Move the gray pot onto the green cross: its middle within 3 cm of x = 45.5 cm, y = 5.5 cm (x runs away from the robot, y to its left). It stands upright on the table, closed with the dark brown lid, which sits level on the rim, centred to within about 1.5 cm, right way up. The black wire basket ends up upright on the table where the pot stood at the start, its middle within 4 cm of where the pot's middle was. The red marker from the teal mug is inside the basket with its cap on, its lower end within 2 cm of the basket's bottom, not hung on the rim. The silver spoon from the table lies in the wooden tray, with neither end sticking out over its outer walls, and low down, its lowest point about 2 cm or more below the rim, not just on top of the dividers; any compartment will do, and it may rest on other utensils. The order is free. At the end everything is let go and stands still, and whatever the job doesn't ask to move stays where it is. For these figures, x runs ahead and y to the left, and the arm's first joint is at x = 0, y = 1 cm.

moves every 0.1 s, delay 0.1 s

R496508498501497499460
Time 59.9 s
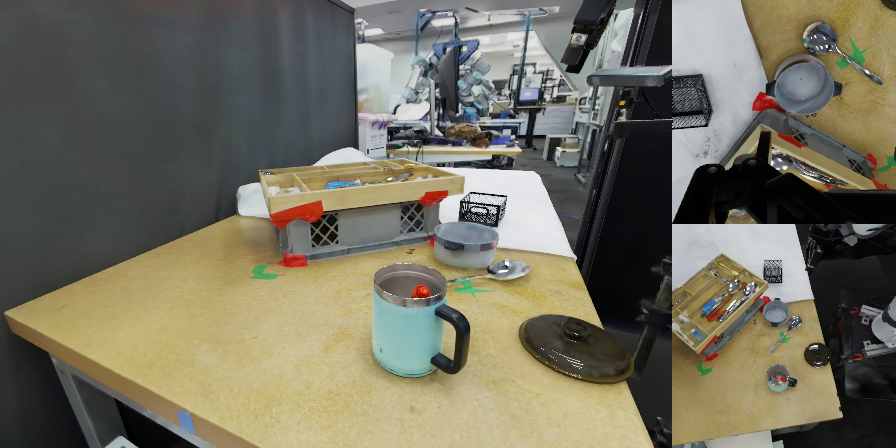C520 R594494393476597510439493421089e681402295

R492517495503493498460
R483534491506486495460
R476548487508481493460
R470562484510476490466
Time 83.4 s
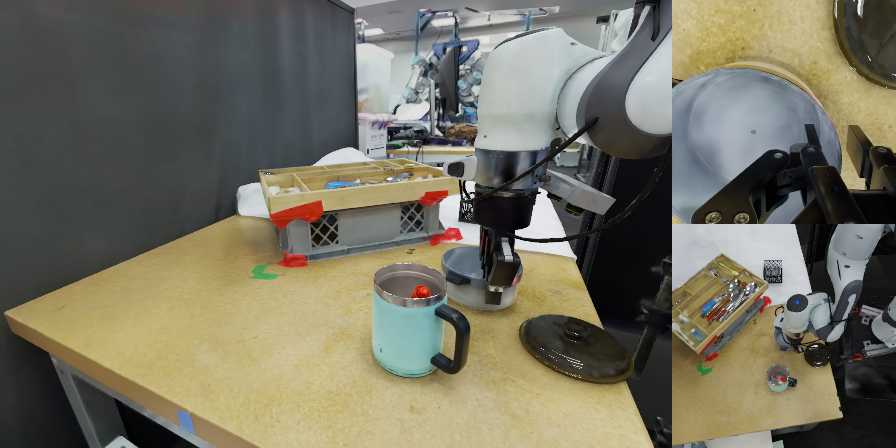C520 R558574358501600500476500403034e614413338

R495492504
R498493502
R501494501
R502495500
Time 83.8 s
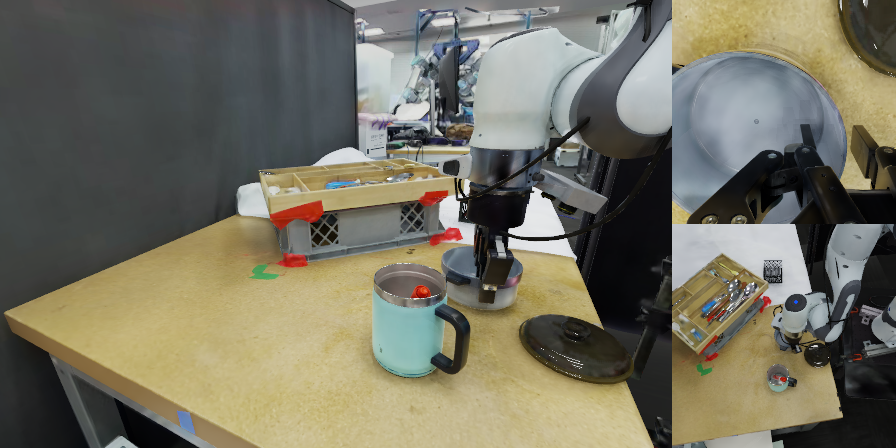C520 R556573359500600500476500403034e614413338

R503495499
R503496499
R504497498
R505487497
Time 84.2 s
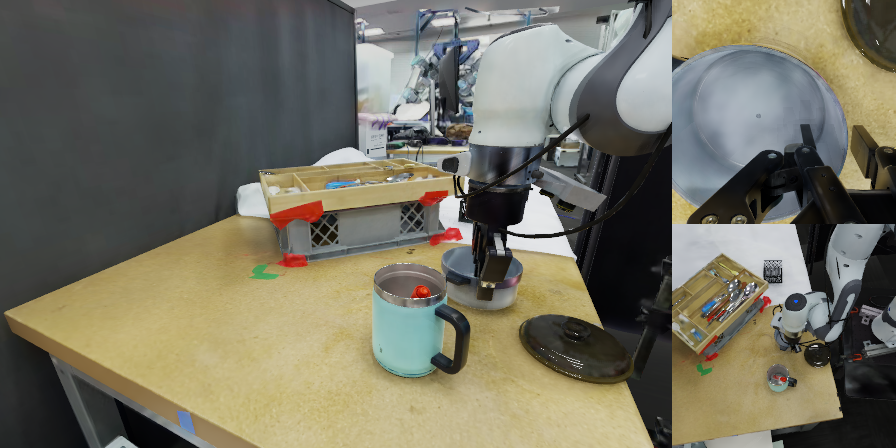C520 R555572359499600501477501403034e615412338

R505477497
R509461491
R513448486
R528454469499504500500
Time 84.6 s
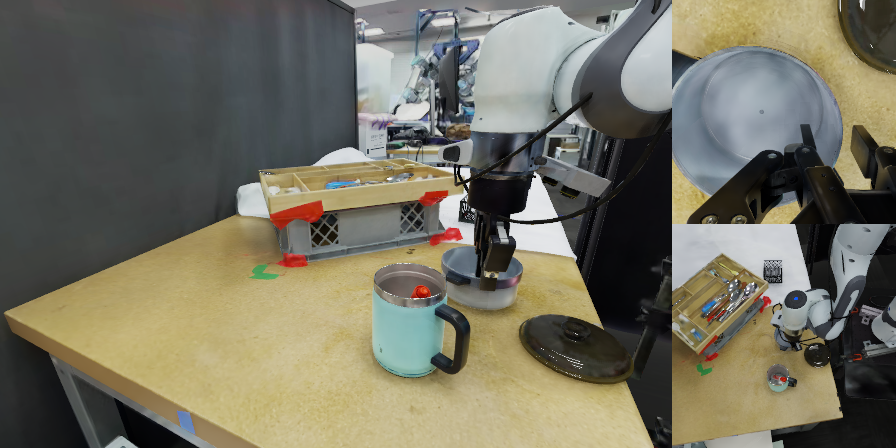C520 R556565359500600501478501403034e620408334

R542465454499506500500
R551482444500507500500
R555494442500507500500
R544499454501507501500
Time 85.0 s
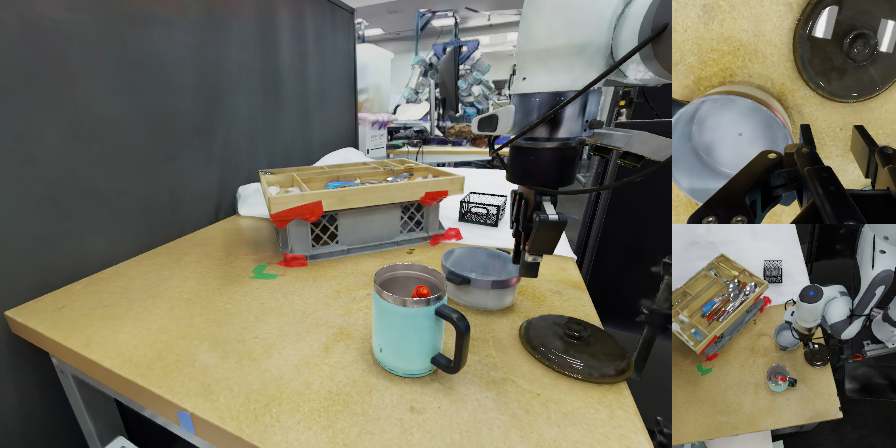C520 R568557345502600499474500403034e631401323

R531500466501507502500
R515499480501506503500
R504498490501505503500
R497498495501504503500
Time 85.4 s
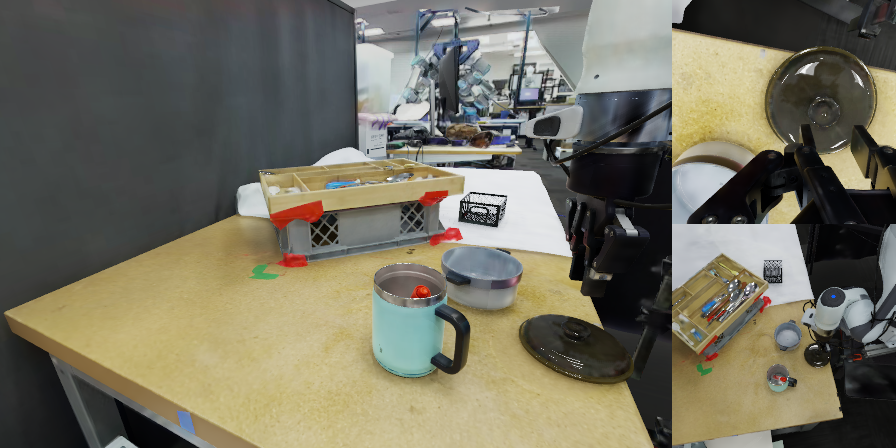C520 R578558338503600500472501404034e636399317

R494498496501504503500
R494499496500504503500
R494499495500504503500
R495500495500503502500
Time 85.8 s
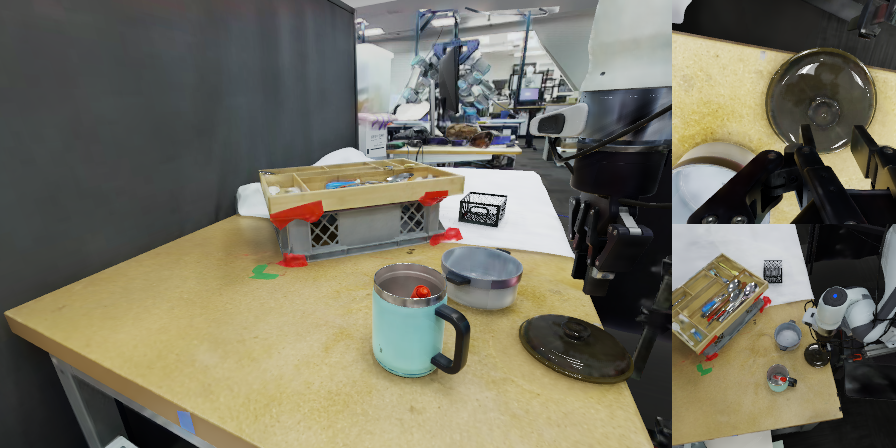C520 R577557338502600500470500405034e637399316

R497500496
R498500498
hold
hold
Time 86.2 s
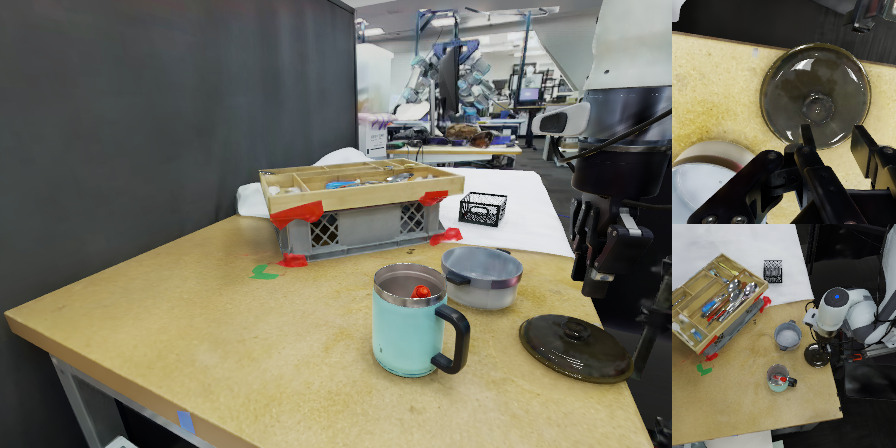C520 R576557337500600500469500405034e636399316

hold
R501511500500500500516
R502523500500500500516
R503538500500500500513
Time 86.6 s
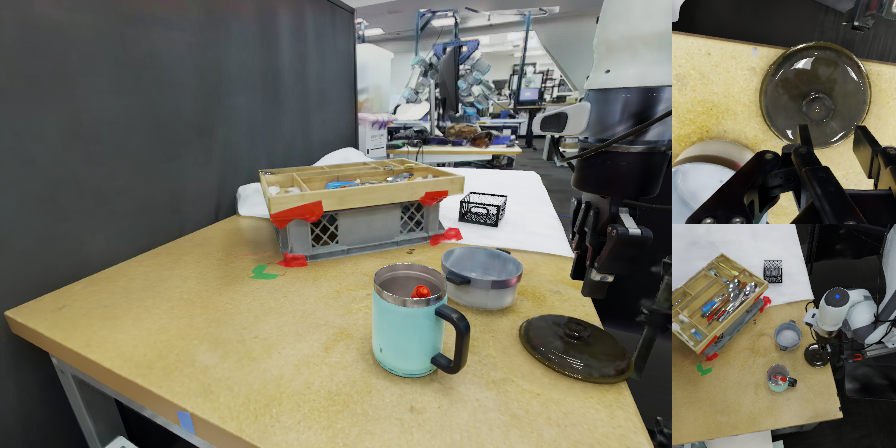C520 R576558337500600501468501405047e634399318

R503551501
R503553501
R501550501497500498500
R497537503498499498500
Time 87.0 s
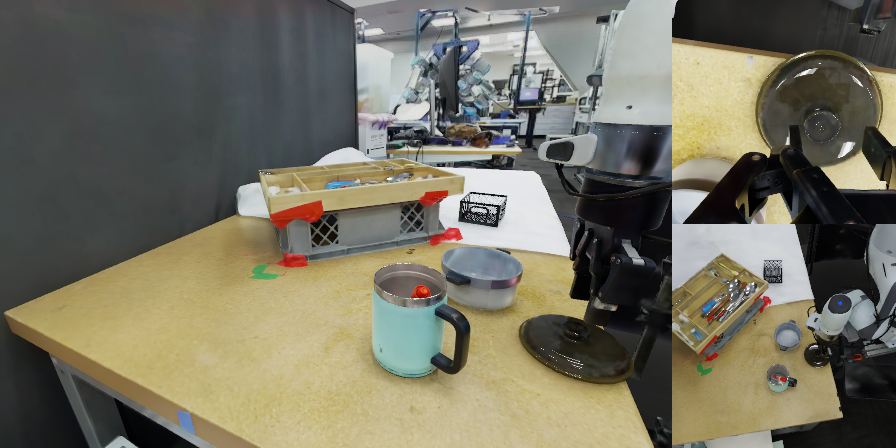C520 R578569336498600501467500405050e625403325

R495525505
R495515507
R496509507
R497507507
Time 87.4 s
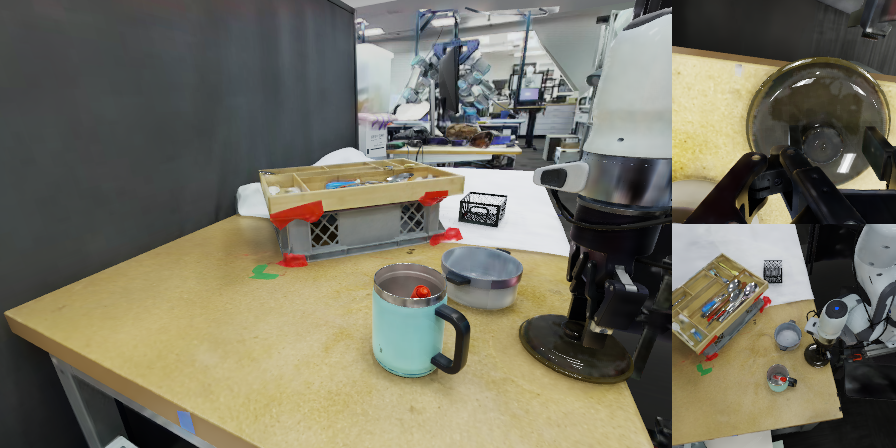C520 R577573335499600500467499405050e618407328

R498507507
R499507506
R499506504
R499504501
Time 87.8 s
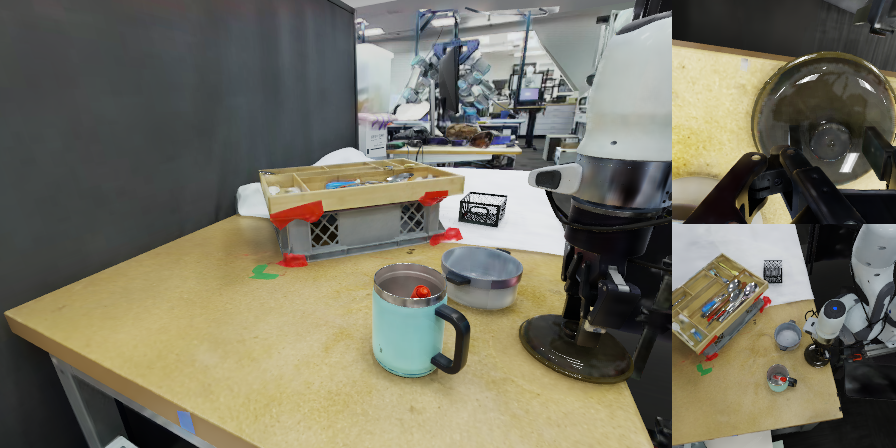C520 R577574337499600500468500405050e617408328

hold
hold
hold
R501498500
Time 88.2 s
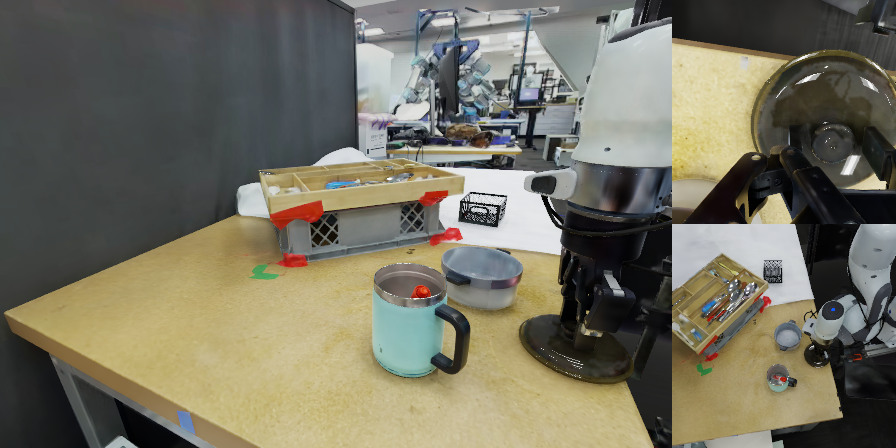C520 R577575337500600500469500405050e615409329

R501498500
R501498500
R501498500
R501498500
R501498500
R501498500
R501498500500500500460
R501498500500500500460
R501498500500500500460
R501498500500500500464
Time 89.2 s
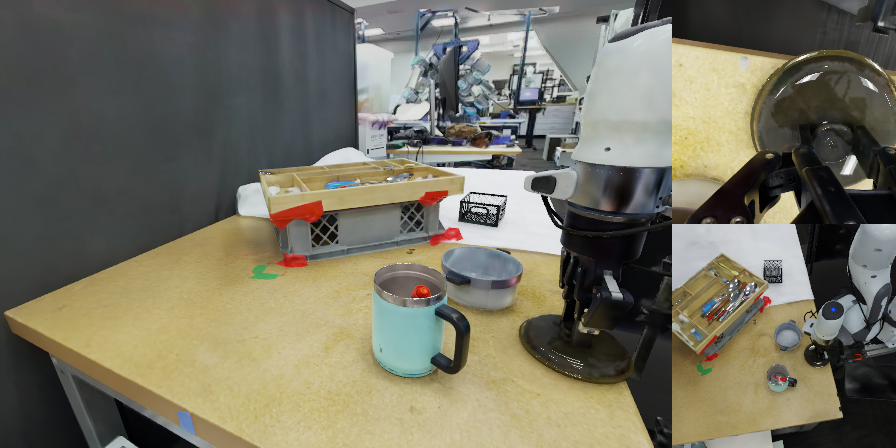C520 R576575337500600500469500405031e615409329

R502499500500500499469
R502499500500500499469
R502499500500500499469
R502499499
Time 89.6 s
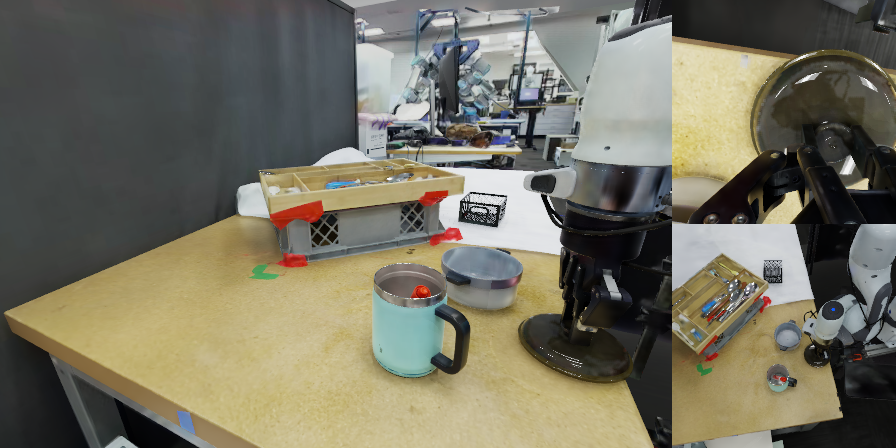C520 R576575337500600500469500405031e616409329

hold
hold
hold
R500489499
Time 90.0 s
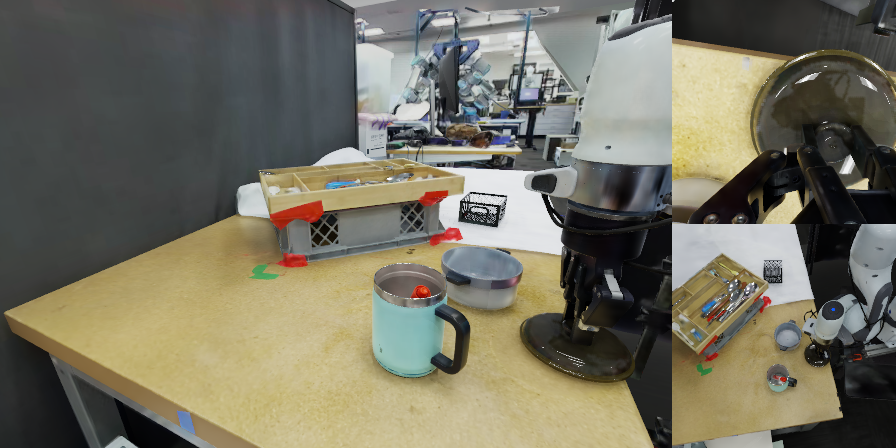C520 R577575337500600500469500405031e617408329

R500478500
R500457504
R500440508
R501439526501502501490e565470447
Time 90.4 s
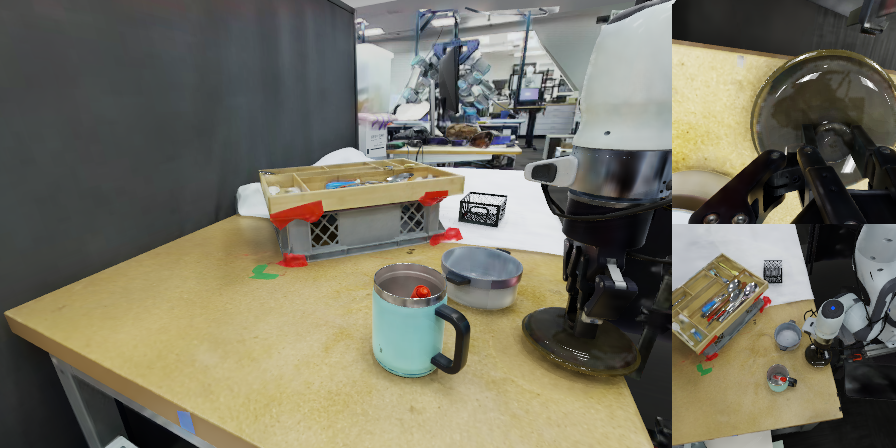C520 R575568336501600498467499406031e625404326

R503443541502503501490e555477449
R497459561502505501490
R489477574502506501490
R471492576500507501490
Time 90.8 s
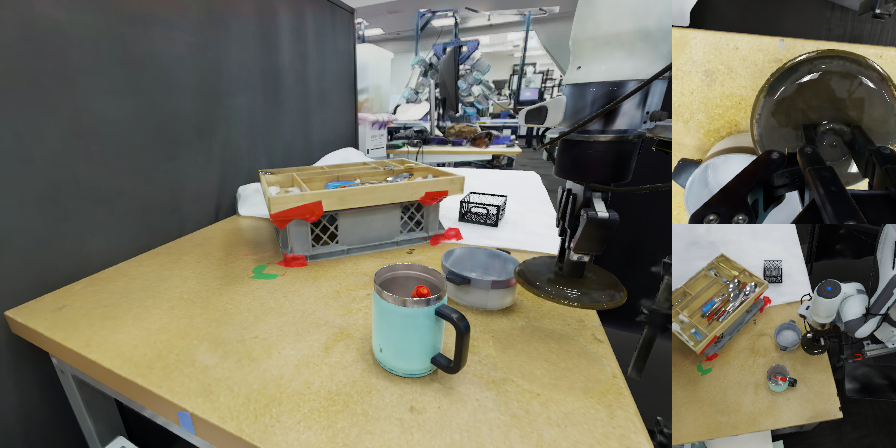C520 R576553350501600502461502408031e637399319

R454502574498508501490
R449514559497508501490
R450524546496507500490
R463533528496504500490
